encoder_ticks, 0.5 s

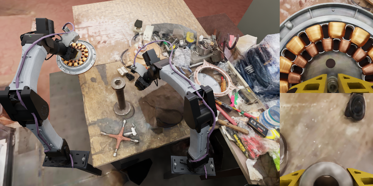R joints 30 115 96 -47 -16 -27, 394 -33 115, 21 43 -88, 87 -49 -4, 41. L joints 6 106 108 -58 17 32, 466 309 247, 57 -24 -79, -50 -86 -10, 11. Camera -112 -40 874, 50 1 -87, 5 -100 2
2386,3361,3142,1518,1866,1744,41,2114,3249,3281,1386,2246,2417,11

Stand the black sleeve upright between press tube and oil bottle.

2435,3521,3419,1469,1865,1769,0,2114,3247,3274,1432,2274,2417,0
